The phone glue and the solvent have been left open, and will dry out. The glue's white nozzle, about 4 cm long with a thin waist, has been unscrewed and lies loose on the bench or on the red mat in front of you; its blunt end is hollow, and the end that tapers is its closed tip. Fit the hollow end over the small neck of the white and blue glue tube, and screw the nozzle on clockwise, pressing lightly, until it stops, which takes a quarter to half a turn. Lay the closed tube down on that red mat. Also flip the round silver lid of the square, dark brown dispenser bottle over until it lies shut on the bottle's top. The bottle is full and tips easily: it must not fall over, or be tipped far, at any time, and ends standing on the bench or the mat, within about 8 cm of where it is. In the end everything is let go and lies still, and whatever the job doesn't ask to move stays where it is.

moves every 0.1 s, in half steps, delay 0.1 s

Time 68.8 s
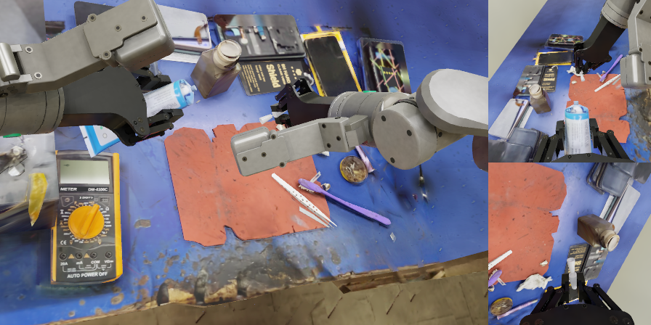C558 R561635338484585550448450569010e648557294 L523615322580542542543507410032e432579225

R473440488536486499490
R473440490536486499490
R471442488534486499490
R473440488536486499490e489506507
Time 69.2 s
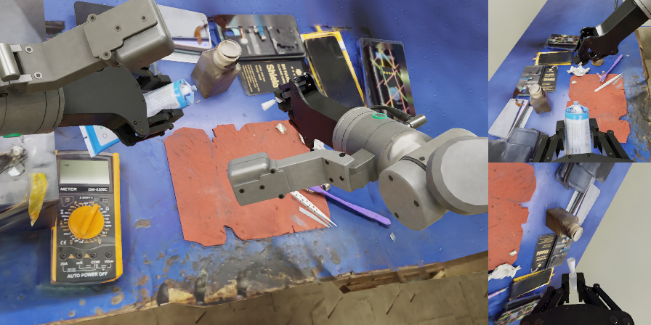C558 R556621336478567571442433546010e646553295 L523615322580542542543507410032e432579225

R473440488537484497490e498540500
R476448483533486498490
R476448485532488500490
R474450484534488500490
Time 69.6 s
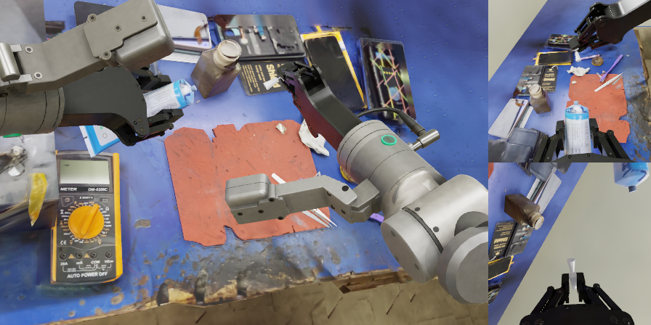C558 R551607335471545585438424519010e644557295 L523615322580542542543507410032e432579225

R474458484533486498490
R472476482533486498490
R470484484534486500490e493554495
R468508482530486500490e496572487
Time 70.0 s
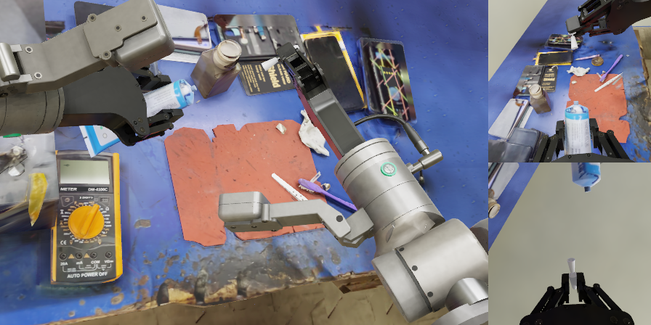C558 R545597333462520590438422491010e642562296 L523615322580542542543507410032e432579225

R472518486526488499490
R481520489516492498490
R483516492514492498490e507550481
R481508491516492500490e512556473
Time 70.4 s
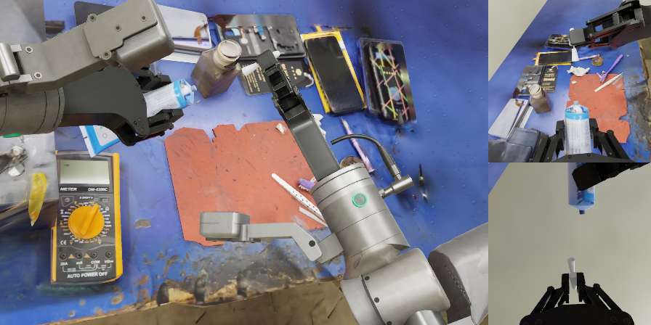C558 R539598330454505589439426472010e642572294 L523615322580542542543507410032e432579225

R491516495512496502490
R490512497510496501490
R490508497508496499490e507536479
R489506494510496499490e510542473
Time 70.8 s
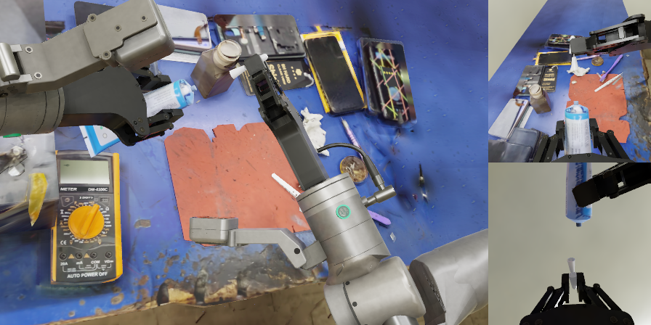C558 R537599329451496587441428463010e643580290 L523615322580542542543507410032e432579225

R492508497510498501490
R490508497510496499490
R492504497506496501490e504522484
R496506497e506520485
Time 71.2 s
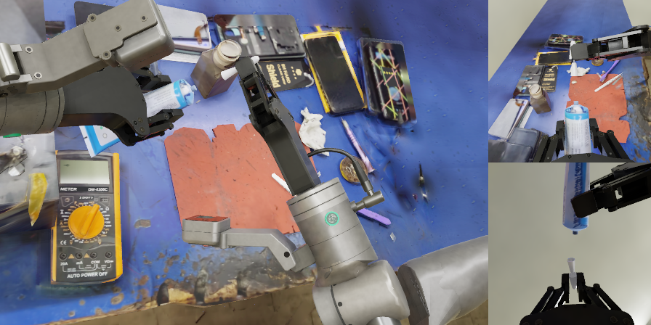C558 R535599328448490585442431456010e644584287 L523615322580542542543507410032e432579225

R504508503
R502504502
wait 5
R496502499498500502490
R492504497
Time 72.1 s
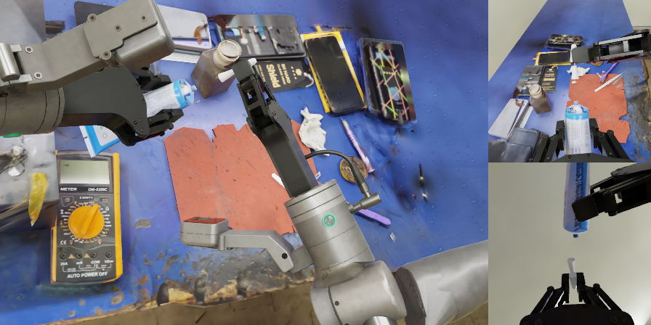C558 R535601329449491586442430458010e645587285 L523615322580542542543507410032e432579225

R485506494496496503490e500526482
R483508494495496505490e501532476
R494510497
R492508497498498502490
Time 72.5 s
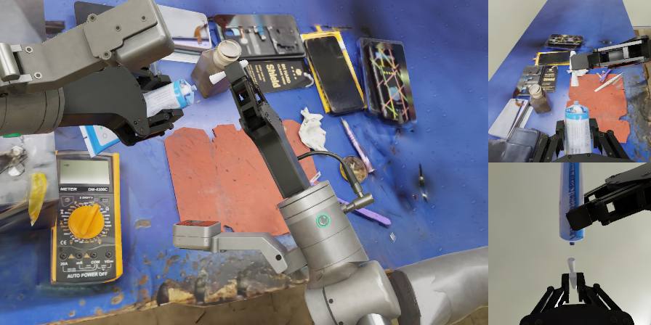C558 R533602328448492585444428459010e644590283 L523615322580542542543507410032e432579225

R487504494497498504490
R487504494496498503490e499526480
R487506494e501530474
R492508497496498503490
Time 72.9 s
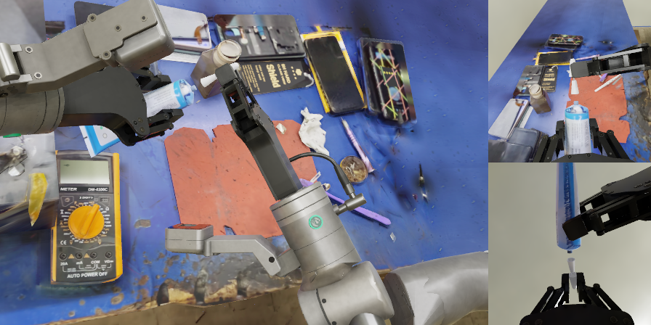C558 R531603327447493584446426460010e644593281 L523615322580542542543507410032e432579225

R494504497
R496498497
hold
hold
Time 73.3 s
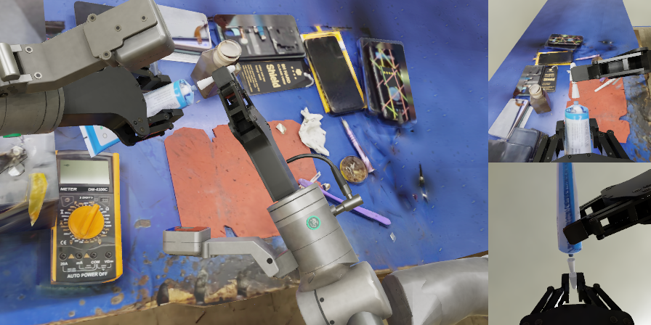C558 R531604327446493584447425460010e644595279 L523615322580542542543507410032e432579225

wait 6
R500502500
hold
R498504500
R498504498e503520480
R498504498e503524476
R500508500
R498506500
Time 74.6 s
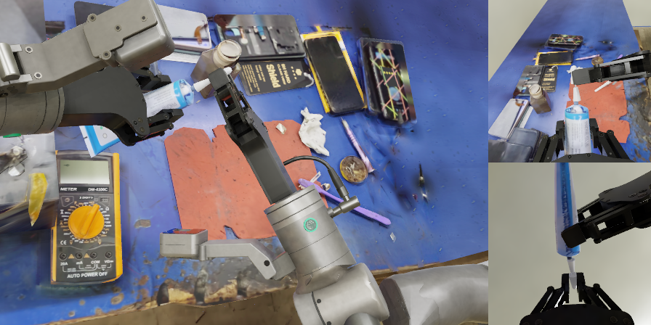C558 R530604327446493584447425460010e644597277 L523615322580542542543507410032e432579225

R498504500
R496504497
R496504497e498518482
R496504497e501520478
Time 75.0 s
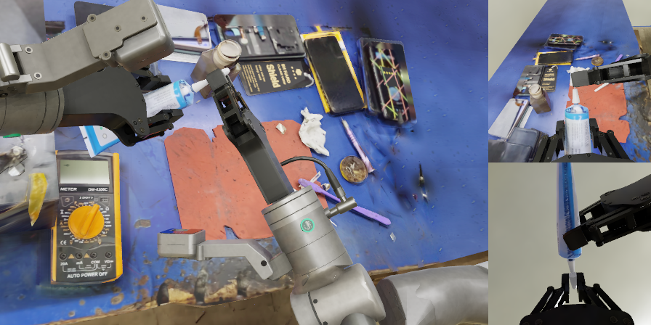C558 R529605326446493584447425460010e644598276 L523615322580542542543507410032e432579225

R498504498
R496504497
R496504497
R496504497
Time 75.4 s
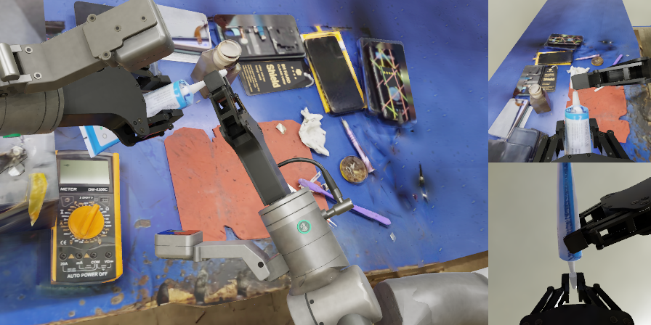C558 R529605326446493584447425460010e644600274 L523615322580543542543507410032e432579225

R496504497
R500500500
R500500500
hold
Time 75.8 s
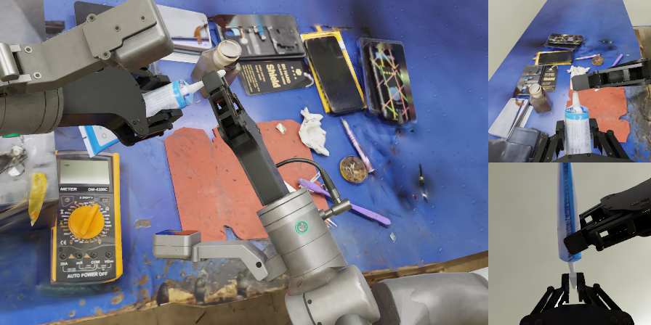C558 R529606326446493584447425460010e643601274 L523615322580543542543507410032e432579225

hold
R500500500500500500526
R500500500500500500527
R500500500500500500521
R500500500500500500505
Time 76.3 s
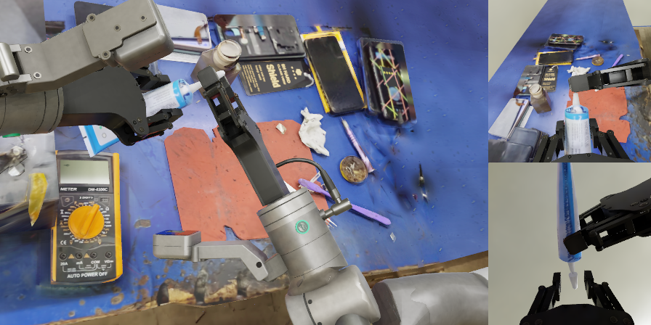C558 R529606326446493584447425460034e643601274 L523615323580543542543507410032e432579225

hold
hold
hold
R504504499492496501500 L502502500500506502490
R508506497486492502500 L504504501499510504490
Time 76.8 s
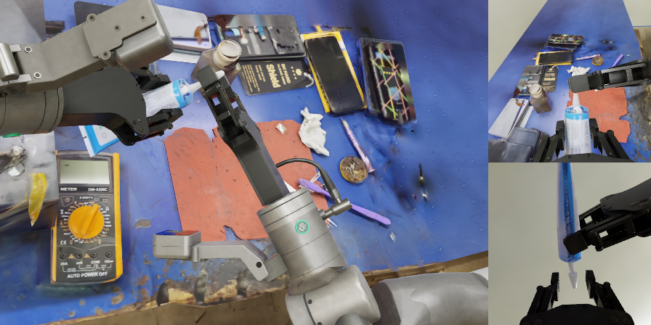C558 R528607326445495583448424461034e645599274 L524615322581543540541507409032e432579226

R514504498480488501500 L503508504499512506490
R514506498473484503500 L503510504499514508490
R516500498473484503500 L503510504499516510490
R518500498473484503500 L505508505499516510490
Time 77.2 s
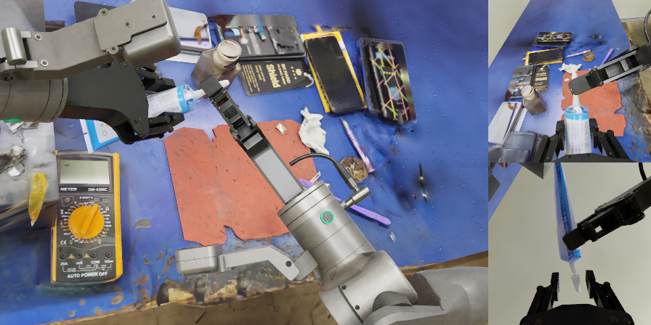C558 R531609324436510576453416472034e652593273 L525617322582548531531508405032e434580230

R518500498473484505500e547466480 L505508507499516508490
R520500501473486503500e545466478 L505510507499518508490
R520504499471486502500 L505510507501516508490
R518504498471484502500 L507508507501516508490
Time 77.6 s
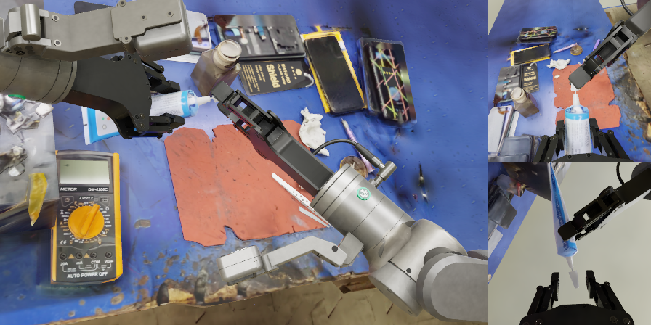C558 R533611323427524564458410486034e661585270 L526619323583553521519509402032e436581237

R520502503473484503500 L505510505499516510490
R520502503473486503500 L505508505499516510490
R522504505473486503500 L505508505501518508490
R520504505473486503500 L505510505501518508490
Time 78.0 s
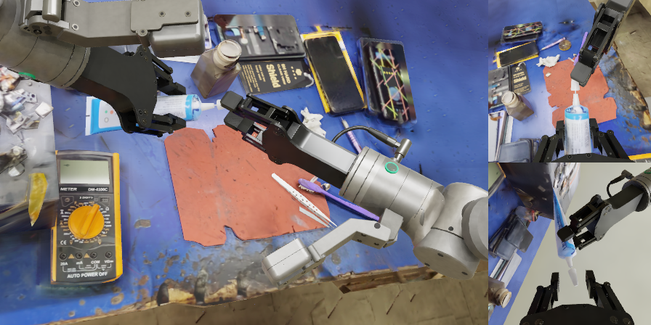C558 R536613320419535547461408501034e667579268 L528620323581558510505510401032e439581244

R521506507473486503500 L505510507499516508490
R519506507476486501500 L505508507499514508490
R517504510486494500500 L503506504499510506490
R513502508486494500500 L504506503499508506490e505478521
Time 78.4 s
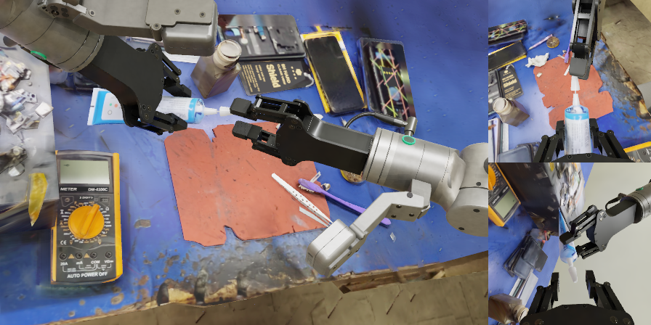C558 R539614320415540533462409513034e669575267 L529622323579562501494509401032e442579250

R512506500482490502500 L502508502499510506490e505474525
R515506508484492500500 L501506504501510506490
R513506506484492500500 L501506504499510506490
R511504506486492500500 L501506504499510506490
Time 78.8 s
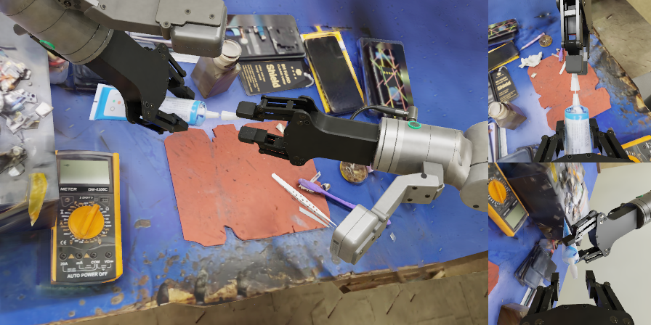C558 R541615319412543520461411523034e669574267 L529623323576565495487508401032e443576254

R507502507492496501500 L501504504
R501500506 Le497484504
Le496486501
L494502503
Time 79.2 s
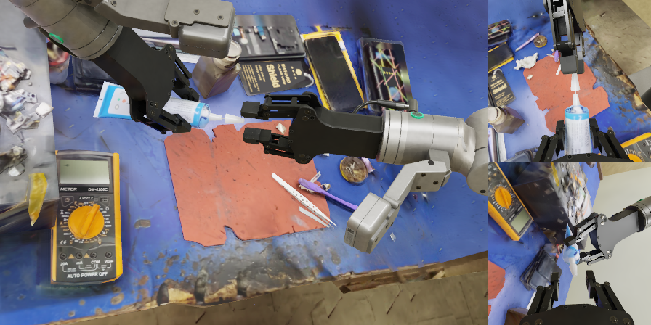C558 R542616319411543517461411525034e669573268 L530623323575565493484508402032e445575256

L494502503
hold
hold
hold
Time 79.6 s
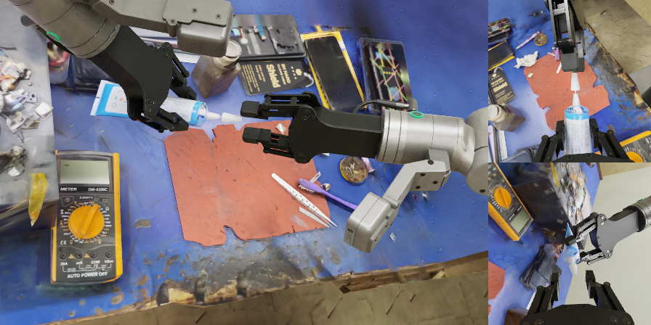C558 R542615320411543517461411525034e669574268 L530624324575566493484508402032e444575256

hold
hold
R496502501
R490504503500502498500
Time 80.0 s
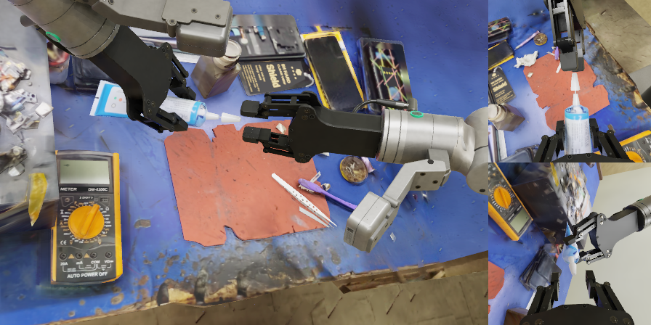C558 R541615320411543517462411526034e668574269 L530624324575566493484508402032e444574256

R484508502500502498494
R480510499502502498494
R480512499500500498492
R482510498500500498495
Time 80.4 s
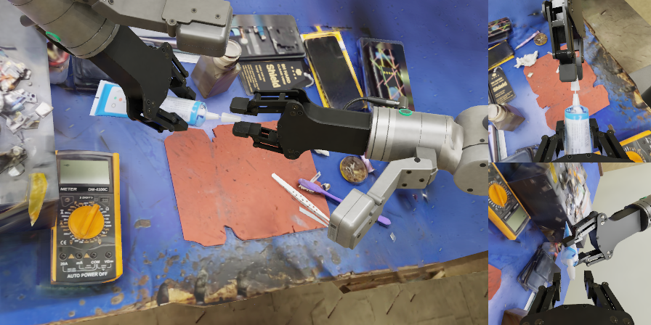C558 R538617321412544519461412525028e666576270 L530624324575566493484508402032e444574256

R486508500
R492506499
R494506499500500498495
R492508501500502498495
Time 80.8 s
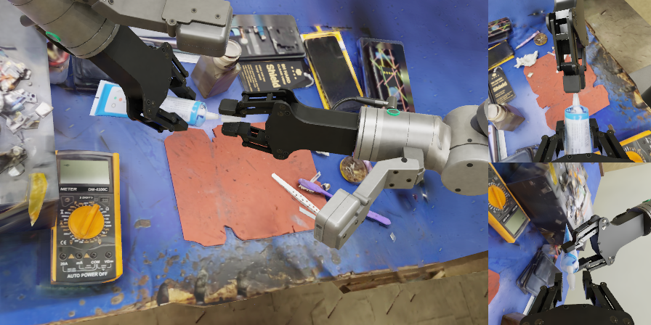C558 R536618321413545519460412525025e665577272 L530624324575566493484508402032e444574256

R494506499500500498475
R499504496498498500477
R500502498500500500488
R500502498500500500490
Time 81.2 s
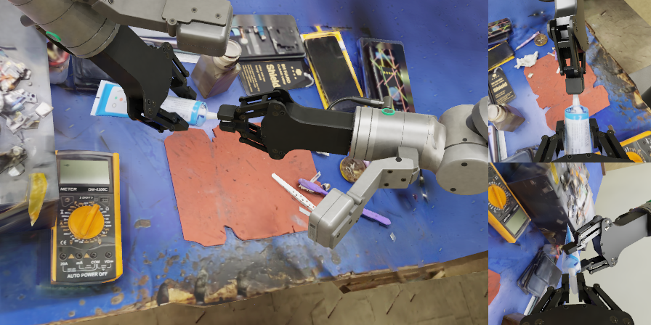C558 R535618321413545519460412526010e664578272 L530623324575566493484508402032e444574256

R500502498500500500490
R500502498500500500490
R496504499
R492506501
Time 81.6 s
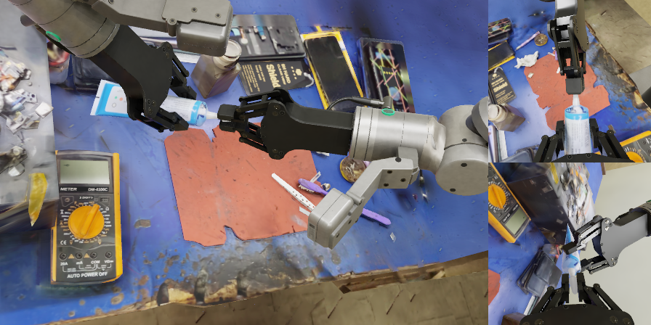C558 R535618321413545520460412525010e664578272 L530624324575566493484508402032e444574256

R492504499
R496502497
L504498497
L504498499
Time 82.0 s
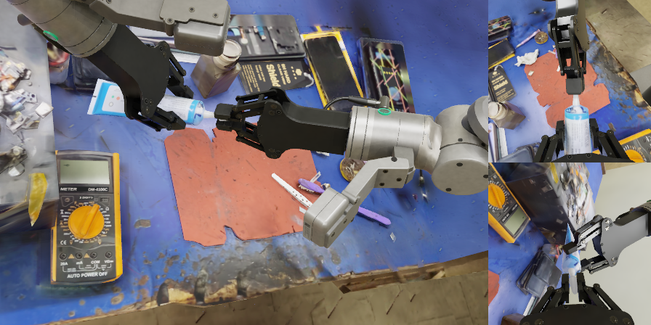C558 R534619322413545520460412525010e663579273 L529624324575566494485508401032e444574256

L504498499
L504498499
L504498499
L504498499
R498500498475512505490 L504498499
R498500498450524512490 L504498499
R498500500442530512490 L504498499
R498502500442530512490
R498500498444530513490 L504498499
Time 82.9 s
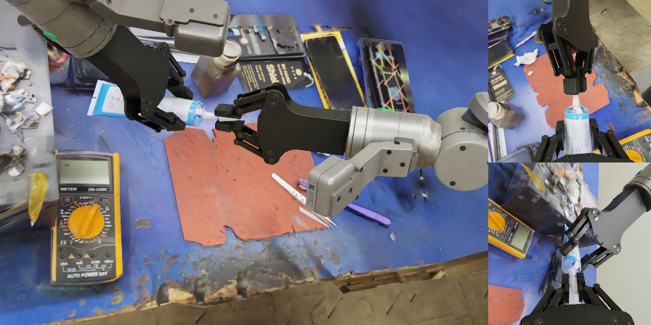C558 R534619322413546520474425560010e663580272 L529624324575566494485508401032e444574256

R498500498444530515490 L504496499
R498500498444530515490 L502496500
R500500500500500500490 L502496500
R500500500500500500490 L504496501
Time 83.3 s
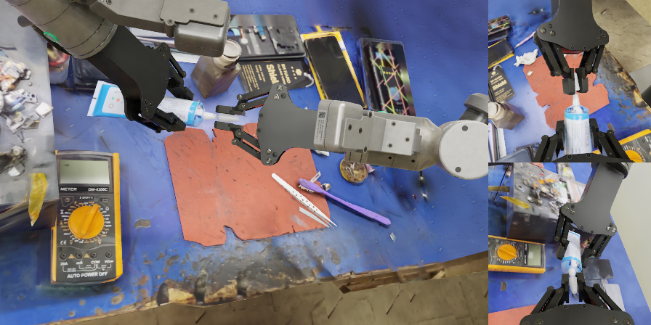C558 R534619322413545520491446583010e663583270 L529624324575566493485507401032e444574256

R502498498485506504490 L504496501
R502500500492504501490 L504498501
hold
hold
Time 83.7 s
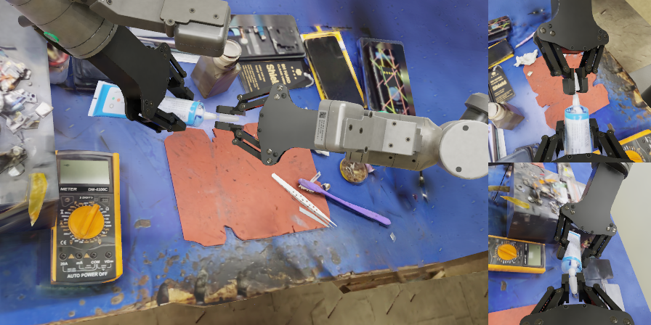C558 R534619322413545520494451587010e663583270 L529624324575566493485508401032e444574256

hold
hold
R500500500481510506490
R500500500460520509490
R500500500500500500490
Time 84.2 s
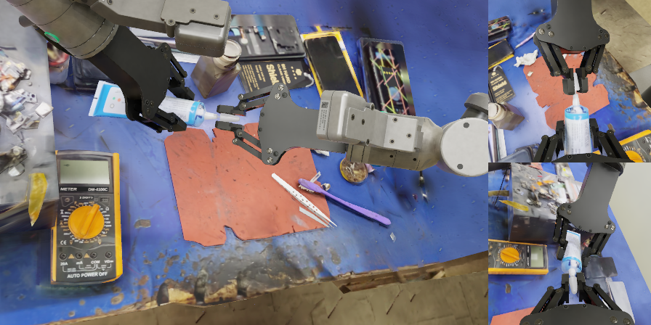C558 R535619322413545520502464593010e663583270 L529624324575566493484508402032e444574256

R500500500500500500490
R500500498488506502490
R500500500494504501490
hold
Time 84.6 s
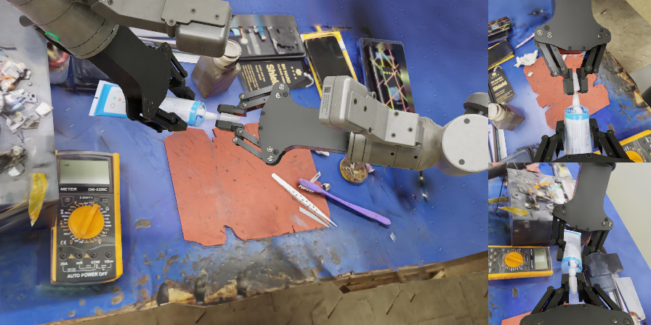C558 R535619322413545520502464593010e663584270 L529624324575566493484508402032e444574256

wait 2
R502500498
R504498499
R504498499535480493490
R502500498573460483490
R502500500585454479490
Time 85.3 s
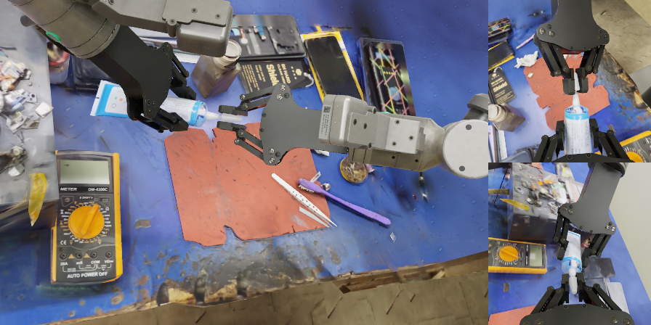C558 R535618321413545520487440579010e663582270 L530624324575566493484508402032e444574256

R502500500585454481490
R502500500583456481490
R502500500583456481490
R502498500583456481490e500498502
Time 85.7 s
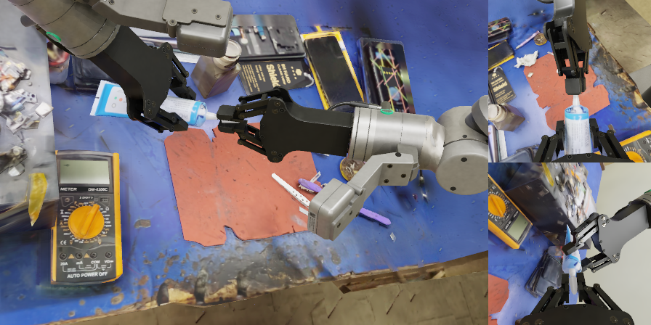C558 R535619321413545519458411519010e664579272 L530624324575566493484508402032e444575256

R502498502585456481490e500500500
R502498502548476490490
R502496500510494497490
R504494501
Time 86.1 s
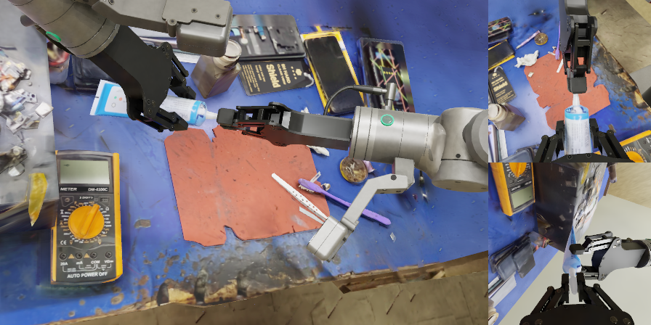C558 R535619321413546519451416478010e664579272 L530624324575566494484508402032e444575256

R506494501
R504496501
R504496501
R502498502
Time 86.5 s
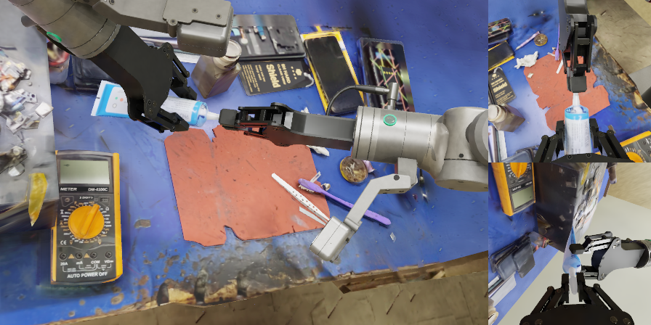C558 R536619321413546519451416478010e664578272 L530624324575566493484508402032e444575256

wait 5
R502496500
R504496501
R504496501
R504496501
R504498501
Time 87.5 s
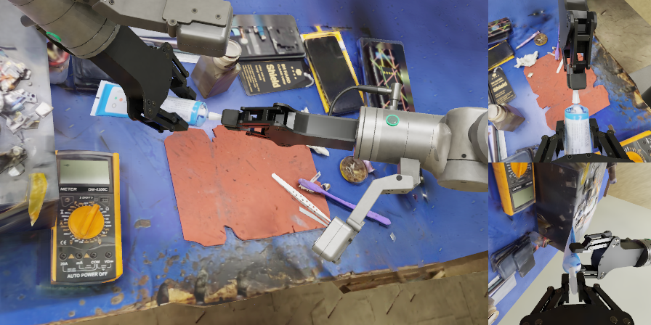C558 R536618321413546519451416478010e665578271 L530624324575566493484508402032e444575256

hold
hold
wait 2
R500502500499498506490
R502504498501498510490
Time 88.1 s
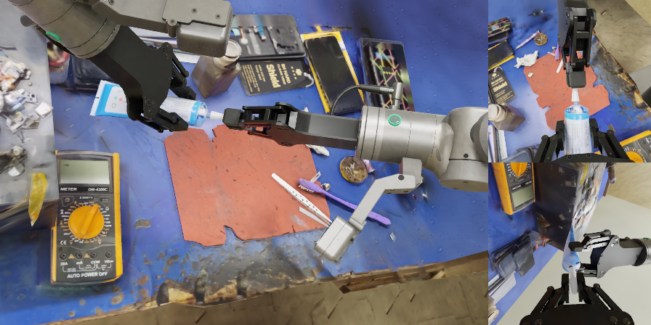C558 R536617321412544518453415477010e665578271 L530624324575566493484508402032e444574256

R504512501
R502510498
R498506500
R496506499
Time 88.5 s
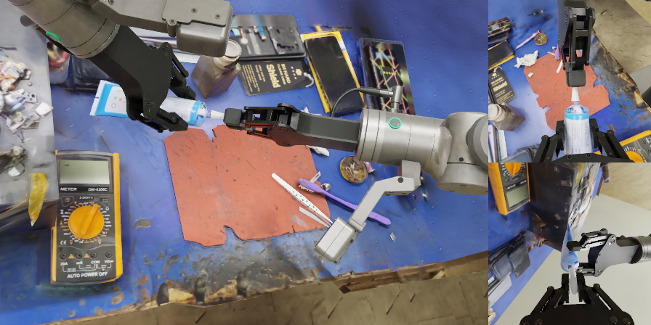C558 R537618321411541519455414477010e665578270 L529624324575566493484508402032e444574256

R494508499
R494508499
R500500500
R500500500
hold
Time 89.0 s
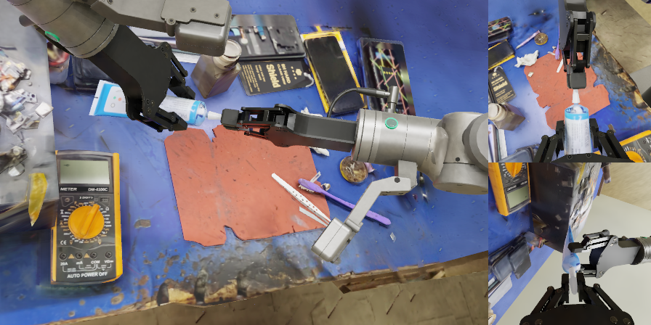C558 R536618321411542518455414477010e665579271 L529624324575566494485508402032e444574256

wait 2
R496502501
R494504501
R492504501
R492504501
R492504501
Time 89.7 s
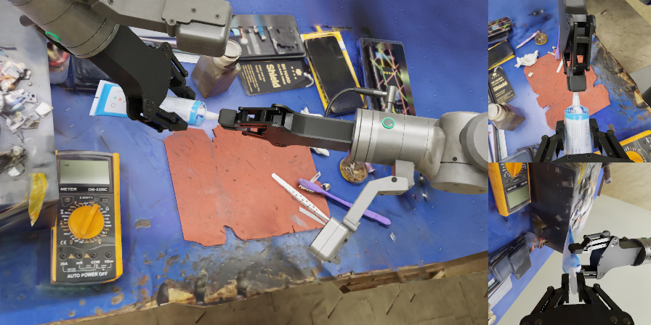C558 R535619321411542518455414477010e664579271 L529624324575566494484508402032e444574256

R490504501
R492504499 L502496498
R494502499 L504496497
R496500499 L504494497
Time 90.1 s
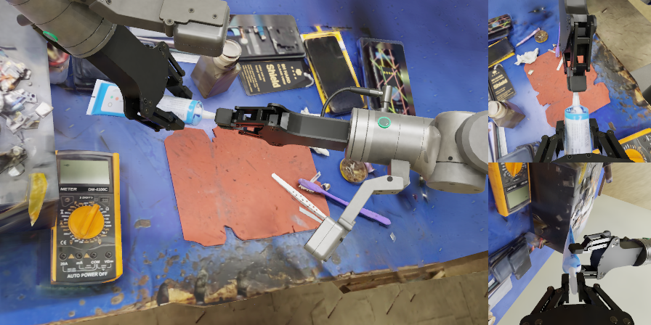C558 R535620321411542519454414477010e664580271 L529624324574567494485508401032e444574256

R496500497 L506494497
R496502497 L506494497
L506494497
L506494497
L506494497
R496500497475510505490 L506494497
R496500497450522512490 L506494497
R496502497444526513490 L506494497
R496502497444526513490 L506496497
